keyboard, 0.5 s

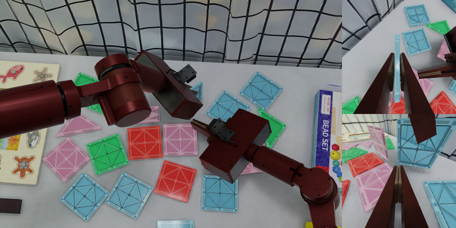R 58 882 368, -71 41 57, 62 0 78, 0. L 39 840 428, 46 84 28, 60 -7 -80, 6. Camera 917, 0 91 41, 100 0 0

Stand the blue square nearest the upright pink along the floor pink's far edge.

R> a17 r2 s10 q1 L> a5 s13 i1 e12 j1 x6
